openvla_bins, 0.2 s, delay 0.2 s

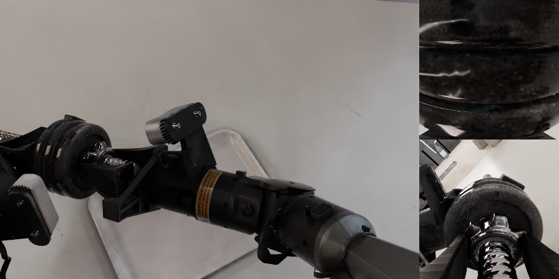R -124 31 532, -90 -19 39, 43 -29 85, 46. L -210 7 576, 41 -59 70, 9 79 61, 23. Camera 647, 0 -48 -88

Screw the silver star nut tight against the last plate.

128 128 128 116 127 134 174 128 128 128 128 128 128 0
